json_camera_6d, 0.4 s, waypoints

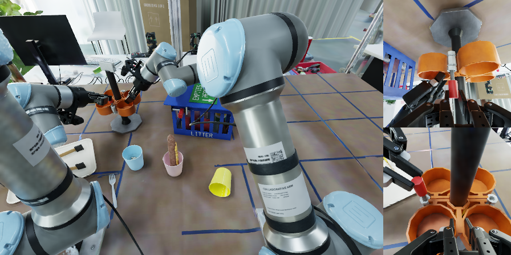R -293 -126 876, -65 50 57, 11 -68 72, 22. L -350 -123 790, 38 -13 91, -89 -32 33, 16. Camera 651, -2 -73 -68
{"right": {"position": [-0.293, -0.126, 0.876], "rotation": [-0.755, -0.528, -0.389, 0.108, -0.685, 0.721], "gripper": 0.022}, "left": {"position": [-0.350, -0.123, 0.790], "rotation": [-0.250, 0.937, 0.242, -0.889, -0.322, 0.325], "gripper": 0.016}}

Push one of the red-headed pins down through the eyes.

{"right": {"position": [-0.293, -0.126, 0.876], "rotation": [-0.756, -0.528, -0.388, 0.108, -0.685, 0.721], "gripper": 0.000}, "left": {"position": [-0.350, -0.116, 0.796], "rotation": [-0.250, 0.938, 0.241, -0.889, -0.321, 0.326], "gripper": 0.000}}
